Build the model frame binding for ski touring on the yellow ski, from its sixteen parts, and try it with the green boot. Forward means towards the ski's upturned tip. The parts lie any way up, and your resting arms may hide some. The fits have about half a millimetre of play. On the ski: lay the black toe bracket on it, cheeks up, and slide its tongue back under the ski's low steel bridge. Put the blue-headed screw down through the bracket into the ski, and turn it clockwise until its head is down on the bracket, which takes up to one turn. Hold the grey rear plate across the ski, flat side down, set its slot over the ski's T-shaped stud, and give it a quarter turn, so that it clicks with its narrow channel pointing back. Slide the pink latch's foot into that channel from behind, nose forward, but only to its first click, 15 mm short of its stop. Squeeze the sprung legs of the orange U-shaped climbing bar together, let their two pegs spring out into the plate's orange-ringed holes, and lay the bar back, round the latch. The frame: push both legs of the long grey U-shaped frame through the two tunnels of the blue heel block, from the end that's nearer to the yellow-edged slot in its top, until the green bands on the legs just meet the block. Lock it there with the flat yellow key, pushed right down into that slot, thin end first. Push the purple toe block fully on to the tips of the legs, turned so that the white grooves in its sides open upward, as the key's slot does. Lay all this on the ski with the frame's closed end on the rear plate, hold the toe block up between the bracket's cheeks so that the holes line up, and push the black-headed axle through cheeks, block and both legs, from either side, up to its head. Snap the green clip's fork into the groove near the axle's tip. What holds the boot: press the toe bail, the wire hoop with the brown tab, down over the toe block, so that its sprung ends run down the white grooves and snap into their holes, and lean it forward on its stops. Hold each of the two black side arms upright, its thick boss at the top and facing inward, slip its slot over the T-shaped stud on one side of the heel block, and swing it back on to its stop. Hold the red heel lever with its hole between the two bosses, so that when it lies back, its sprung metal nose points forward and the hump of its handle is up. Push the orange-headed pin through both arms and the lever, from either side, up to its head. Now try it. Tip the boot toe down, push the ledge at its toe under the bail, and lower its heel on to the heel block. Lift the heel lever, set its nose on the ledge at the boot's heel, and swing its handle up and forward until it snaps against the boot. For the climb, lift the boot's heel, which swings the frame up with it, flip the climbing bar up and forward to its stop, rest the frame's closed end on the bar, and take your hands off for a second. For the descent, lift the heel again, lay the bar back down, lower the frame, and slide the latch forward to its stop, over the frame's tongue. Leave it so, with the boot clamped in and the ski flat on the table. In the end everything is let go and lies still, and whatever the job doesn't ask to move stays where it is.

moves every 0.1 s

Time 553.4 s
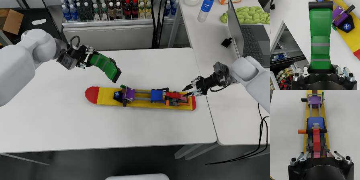C562 R561701353439579502506502600029e633620269 L456669383539580545448560439054e398588268

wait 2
L508500497502508502490
L515500493504516504490
L519501492505518504490
L518501492505517503490
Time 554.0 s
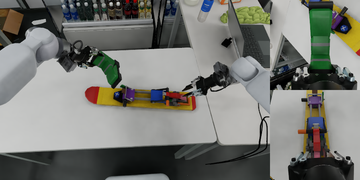C562 R561701353439579502506502600029e633620269 L462668381545579541434560456054e400587269

L518502492505517503490
L518502492506517503490
L519502491506517503490e501510505
L519502491506518503490e501511505
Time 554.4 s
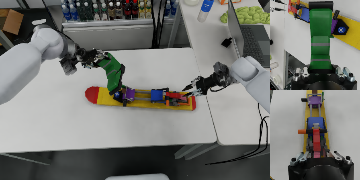C562 R561701353439579502506502600029e633620269 L470668377551578536422559481054e401589271

L521501491506518501490
L519501492506517501490
L519502492507516501490
L518503492507516502490
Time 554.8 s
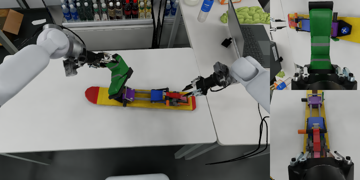C562 R561701353439579502506502600029e633620269 L479667374559575530420560508054e404589273

L516503490507517502490e522477506
L514503491508517503490
L512503493508515502490
L517501493508516500490
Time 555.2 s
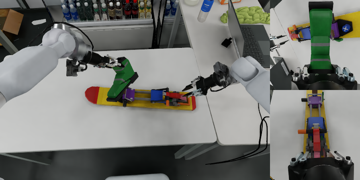C562 R561701353439579502506502600029e633620269 L486667370563574524424555535054e409584275

L520501492509517500490e514494506
L519501493509516500490e516490506
L516502492509516501490
L515501493510515499490
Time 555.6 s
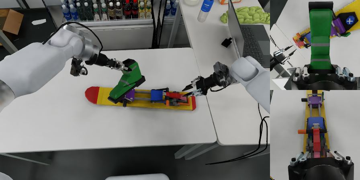C562 R561701353439579502506502600029e633620269 L494666367569570518436548560054e414582278

L516502493510515499490
L519502491509515499490e514496506
L520501491510515498490e514496506
L515501492511515499490
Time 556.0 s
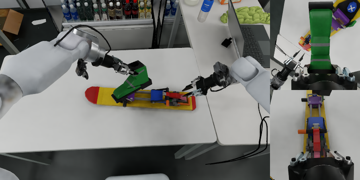C562 R561701353439579502506502600029e633620269 L502666364574566512453538580054e418582280

L515500492510515498490
L519501491510515498490
L518500493511515497490
L518498492511515497490
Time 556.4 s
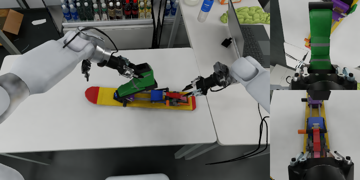C562 R561701353439579502506502600029e633620269 L510665360578562504474526593054e421583282

L518499493512514497490
L519499493512514496490
L518501492511513495490
L517502493511512495490
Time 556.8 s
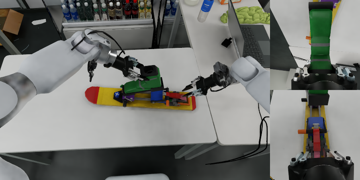C562 R561701353439579502506502600029e633620269 L517664357582557499495509599054e423585284

L511502496507508498490
L507507498504505499490
L505510499504504498490e499512504
L503513498503503498490e498513504
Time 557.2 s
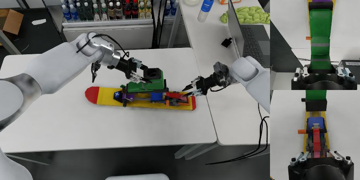C562 R561701353439579502506502600029e633620269 L520666355583555495504502600054e424588285

L503510499502502498490
L502506501
L501507501
L501508501
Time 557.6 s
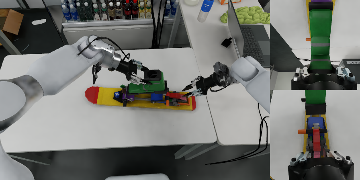C562 R561701353439579502506502600029e633620269 L521668355584554495506501600054e424590286

L501510501
L500508501
L500505501
L500503501
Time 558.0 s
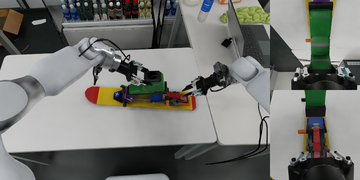C562 R561701353439579502506502600029e633620269 L521670355584554495506501600054e424591286

L500503501
L500503501
L500503501
L499502500
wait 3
L499507500501501500490
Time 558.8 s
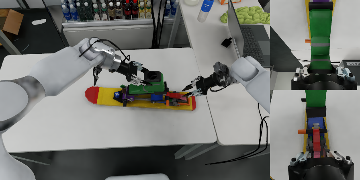C562 R561701353439579502506502600029e633620269 L521671355584554495506500600054e424592287

L499514499
L498518499501501499490
L498516499
L498510501
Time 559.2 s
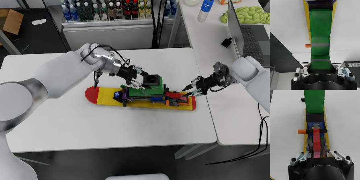C562 R561701353439579502506502600029e633620269 L521677355584554494507499600054e424595287

L497506502
L496504502
L493504501
L491502501
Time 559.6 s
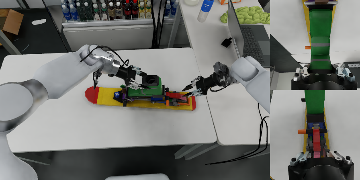C562 R561701353439579502506502600029e633620269 L520678355584553495507498600054e424596288

L493501501
L493502501
L492502501
L492502501
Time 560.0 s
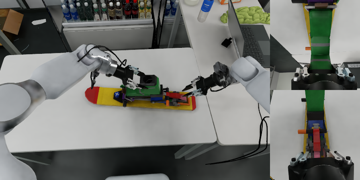C562 R561701353439579502506502600029e633620269 L517678355584553495507498600054e422596287

L496502501
L498502500
L498502500
L498502500
L498502500
L498501500
L498501500
L498501500
hold
L502505500501500504490
L505509499501500509490
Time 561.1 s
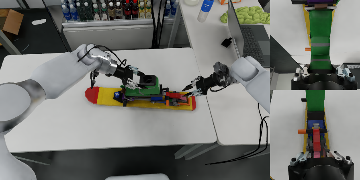C562 R561701353439579502506502600029e633620269 L517679355583556495507498600054e423595287

L507511499501500511490
L507510499501500509490
L504506499501500505490
L503505498501500504490
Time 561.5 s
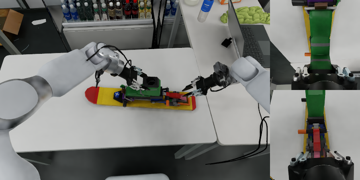C562 R561701353439579502506502600029e633620269 L519682355577564496507498600054e428591288

L504506499501500505490
L504508498500501506490
L503505499500501504490e502504502
L503505499500500504490e500504501
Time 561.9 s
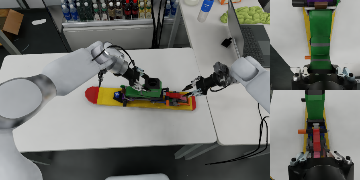C562 R561701353439579502506502600029e633620269 L521684355572569496507498600054e430591289

L504505500500499503490
L503504499
L502503498
L501502499
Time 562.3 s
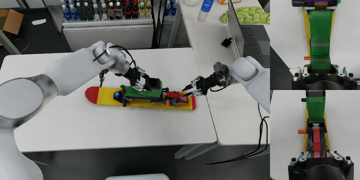C562 R561701353439579502506502600029e633620269 L521685355571571496507498600054e431591289

L501502499
L501502499
L501502499
L501502499
L501502499
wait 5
R495506500501501500505
R491511501502501500505
R492510497
R494508498
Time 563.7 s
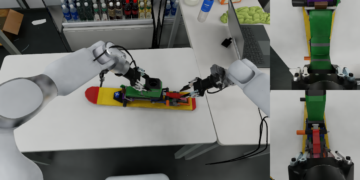C562 R558703353439579505507500600034e633621270 L521685355571571496507498600054e431591289

R494508499
R494509499
R495508499
R496507500
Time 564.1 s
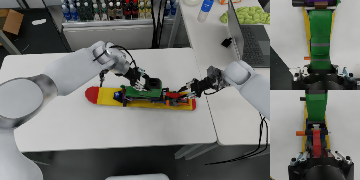C562 R556706353439579504507500600034e632622271 L521685355571571496507498600054e431591289

R498505500
R498505500
R497506500
R498505500
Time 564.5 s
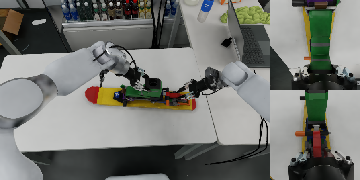C562 R555707353439579504507500600034e631623271 L521685355571571496507498600054e431591289

R500503500
R501502500
R501502499
hold
hold
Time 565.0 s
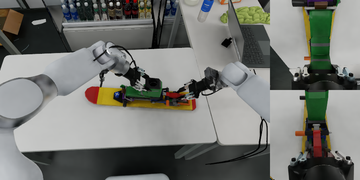C562 R555708353439579504507500600034e631623271 L521685355571571496507498600054e431591289

hold
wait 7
R500500500500500500472
R500500500500500500472
R500500500500500500482
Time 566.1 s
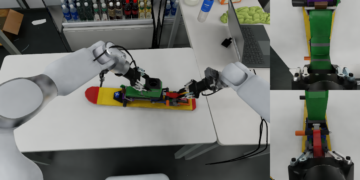C562 R555708353439579504507500600021e631623271 L521685355571571496507498600054e431591289

R500500500500500500486
R500500500500500500486
R500500500500500500486
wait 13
R495492501
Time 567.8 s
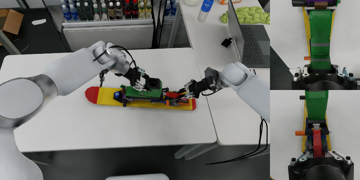C562 R555708353439579504507500600022e631622272 L521685355571571496507498600054e431591289

R491485501
R490481501500499492490
R491481501499499484490
R490481501500498482490
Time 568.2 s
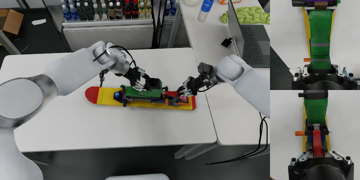C562 R553703353452588503508501600022e629617274 L521685355571571496507498600054e431591289

R493485501500499482490
R494488500499499482490
R494489500499498482490
R494489500499498482490
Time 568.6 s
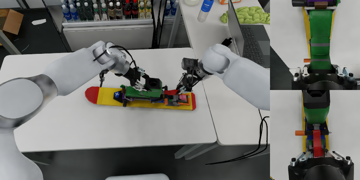C562 R553698353478597502508500600022e622608280 L521685355571571496507498600054e431591289

R494490500498499481490
R495494500499499489490
R496498500
R497500499
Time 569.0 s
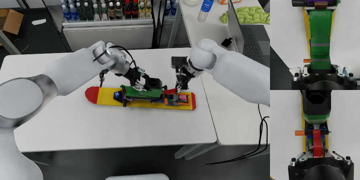C562 R552696354491600501507500600022e615603285 L521685355571571497507498600054e431591289

R497500499
R497500499
R497500499
R497500499
R497500499
R497500499
R497500499
R497500499
R497500499
R497500499
R493494499
R489489499500499502490
R485484500
R482481501500499503490e492482502
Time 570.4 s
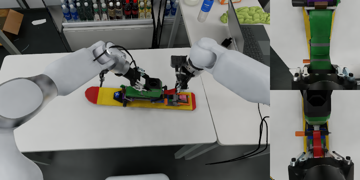C562 R551695353490600500508500600022e615602285 L521685355571571497507498600054e431591289

R480480502501499503490e491479502
R484482502501499502490
R483484502
R481484502501499503490
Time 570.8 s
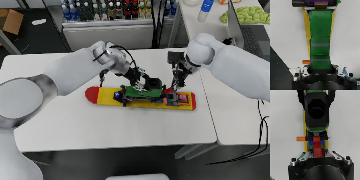C562 R545689353487599501508500600022e612597286 L521685355571571497507498600054e431591289

R480485502501499503490e491484502
R483488502e489481502
R487490502501499501490
R491493501
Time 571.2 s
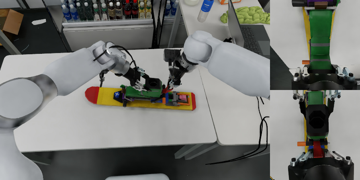C562 R541687354486599501508500600022e609592286 L521685355571571497507498600054e431591289

R491493501
R488493502e491486501
R486492502501499502490e488483501
R489493502
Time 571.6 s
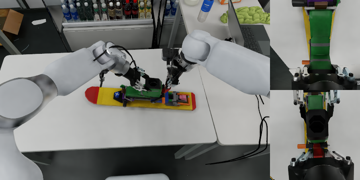C562 R538686354484599501508500600022e606589287 L521685355571571497507498600054e431591289

R491494501
R492494501
R493494501e495493500
R493495501e496493500
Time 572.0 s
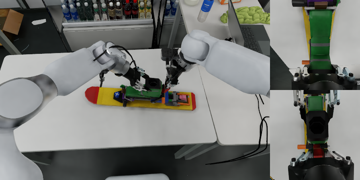C562 R537686354485599501508500600022e605588287 L521685355571571497507498600054e431591289

R494495501
R495495501
R496496501
R497497501
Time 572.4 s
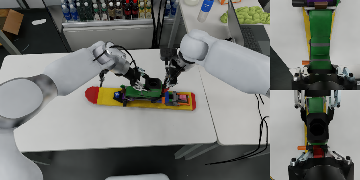C562 R536685354484599501507500600022e605588287 L521685355571571497507498600054e431591289

R498497500 L501502499
R500498500 L501502499
L501502499
L501502499
L501502499
L501502499
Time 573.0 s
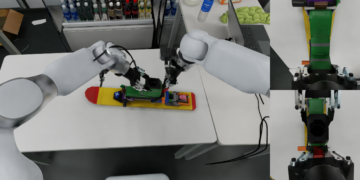C562 R536685354484599501507500600022e605587287 L521685355571571497507498600054e431591289

R500499500500500501514 L501502499
R500500500500500501508 L501502499
R502501501 L501502499
R505509498e496497501 L501502499
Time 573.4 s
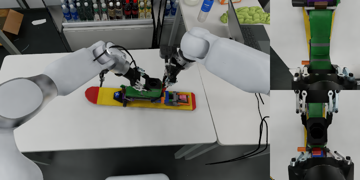C562 R535683354482598502506499600029e605586286 L521685355571571497507498600054e431591289

R505502498e495490499
R505490500
R503482501
R503482500
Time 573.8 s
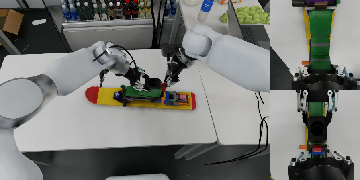C562 R536679354483598501506500600029e604582285 L521685355571571497507498600054e431591289

R505481500501498499500e494479494
R507479500501496498500e493476492
R513492499503490497500
R517506499505485498500
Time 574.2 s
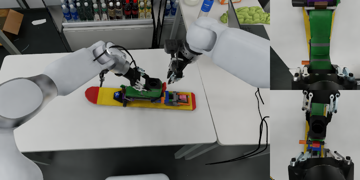C562 R540673354485599503495496600029e603576283 L521685355571571497507498600054e431591289

R519514495504483497500
R518514494505483497500
R516513495505483498500
R517514494504483498500
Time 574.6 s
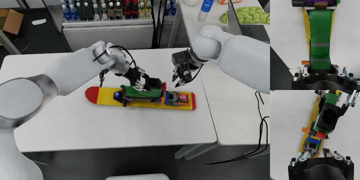C562 R547678353487599508469489594029e608576280 L521685355571571497507498600054e431591289

R517515495504483497500
R517515494504483497500
R516514494505483498500
R516514494505483498500
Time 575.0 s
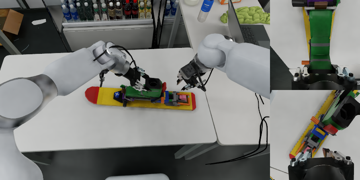C562 R555684353489599513445483582029e612577278 L521685355571571497507498600054e431591289

R516515493504483498500
R516515493504483498500
R516515494504483498500
R515515493504483498500
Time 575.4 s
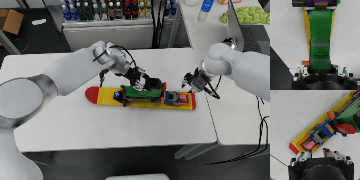C562 R561688352489598517427481565029e616578276 L521685355571571497507498600054e431591289

R516515493504483497500e515509493
R516515493504483497500e516511492
R512516492503483499500
R513517491503483499500
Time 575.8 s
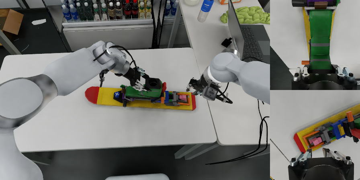C562 R568694352488597523410480539029e622581272 L521685355571571497507498600054e431591289

R515518492503483498500
R515519491503483498500
R513519492503483498500
R512518492502485498500
